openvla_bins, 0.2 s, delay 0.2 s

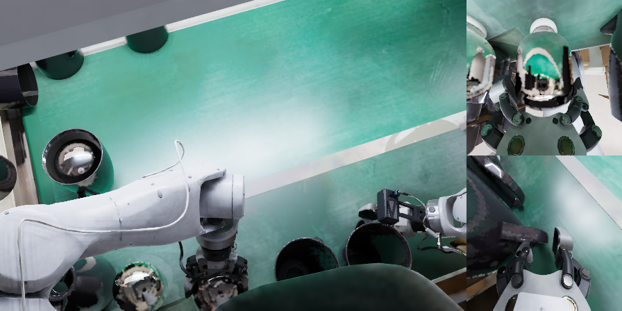R 301 158 969, -81 17 57, 17 -85 50, 35. L -30 276 851, 0 84 54, 100 1 -1, 107. Camera 1018, 0 -34 -94

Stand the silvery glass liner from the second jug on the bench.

137 126 122 128 128 128 75 128 129 130 128 128 128 255
